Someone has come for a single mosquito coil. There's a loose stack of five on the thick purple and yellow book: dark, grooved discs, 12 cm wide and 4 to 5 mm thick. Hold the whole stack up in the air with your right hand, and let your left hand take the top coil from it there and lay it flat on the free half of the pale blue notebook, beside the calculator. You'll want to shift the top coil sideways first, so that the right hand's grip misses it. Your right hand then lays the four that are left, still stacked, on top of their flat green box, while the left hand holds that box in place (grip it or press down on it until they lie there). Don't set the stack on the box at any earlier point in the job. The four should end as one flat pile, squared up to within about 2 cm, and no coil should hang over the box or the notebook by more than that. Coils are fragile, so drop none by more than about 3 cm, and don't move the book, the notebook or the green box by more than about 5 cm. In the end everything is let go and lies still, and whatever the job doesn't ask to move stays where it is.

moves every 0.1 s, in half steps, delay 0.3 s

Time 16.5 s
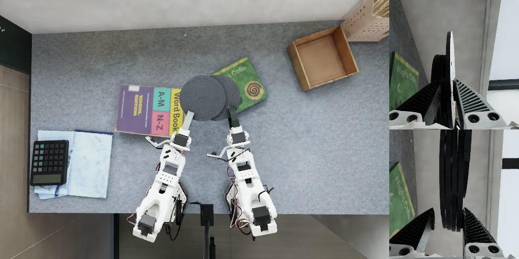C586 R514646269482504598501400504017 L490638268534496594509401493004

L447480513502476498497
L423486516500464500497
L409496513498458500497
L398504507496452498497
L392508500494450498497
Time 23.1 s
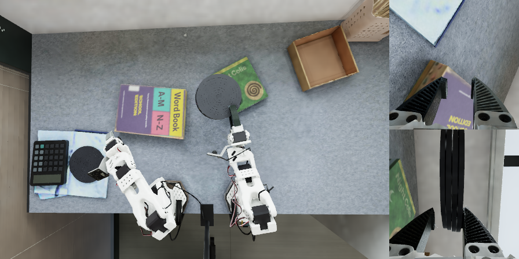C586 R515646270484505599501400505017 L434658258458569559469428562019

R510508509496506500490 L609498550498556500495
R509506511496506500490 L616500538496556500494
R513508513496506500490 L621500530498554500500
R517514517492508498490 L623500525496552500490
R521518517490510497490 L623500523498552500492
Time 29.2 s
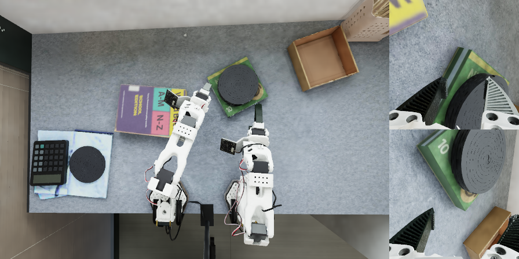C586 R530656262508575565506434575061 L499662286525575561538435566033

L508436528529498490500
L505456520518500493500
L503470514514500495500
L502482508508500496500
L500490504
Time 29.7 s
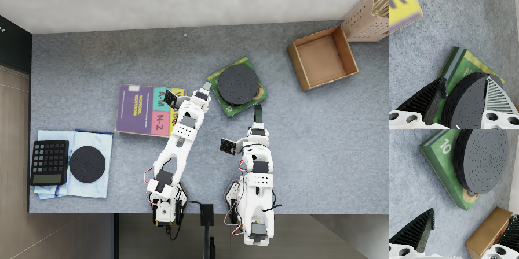C586 R530657262508576565506435576061 L499660286526573563537432564033

L500494502
hold
hold
hold
hold
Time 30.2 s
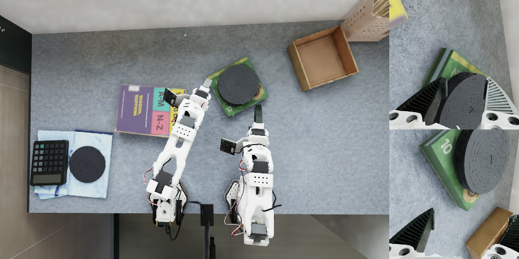C586 R530657262508576564506435576061 L500657288527570566535429561033

hold
hold
hold
hold
hold
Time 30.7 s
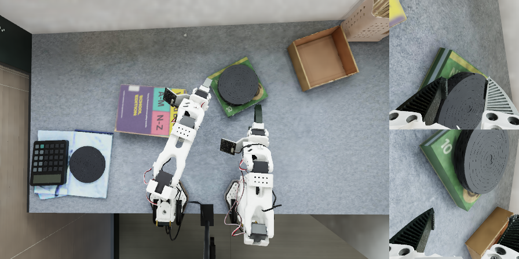C586 R530657262508576564506435576061 L500657288527569567535428560033

hold
hold
hold
hold
hold
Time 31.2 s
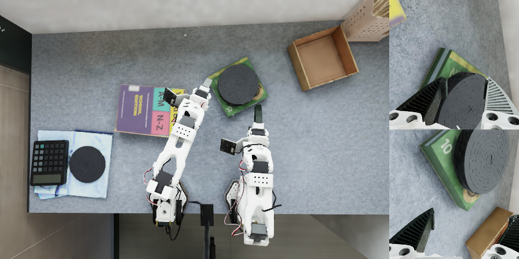C586 R530657262508576564506435576061 L500657288527569567535428560033

done
